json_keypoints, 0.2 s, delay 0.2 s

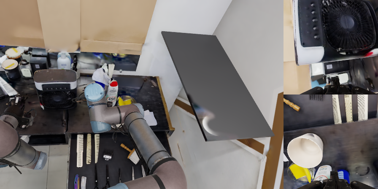R 635 123 183, 43 -3 -90, -13 99 -10, 0. L 565 494 186, 94 16 -29, -30 3 -95, 0. Camera 1 5 1121, 64 -7 -76, 16 -96 22
{"right": {"points": [583.3, 126.1, 290.9, 636.7, 112.6, 183.8, 634.1, 132.5, 181.9]}, "left": {"points": [451.8, 474.4, 220.5, 561.8, 494.3, 175.8, 568.0, 493.8, 195.3]}}

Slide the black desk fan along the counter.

{"right": {"points": [601.0, 138.9, 276.7, 660.9, 141.1, 172.2, 662.3, 160.8, 175.3]}, "left": {"points": [451.7, 474.6, 220.3, 561.8, 494.6, 175.9, 567.8, 494.1, 195.0]}}
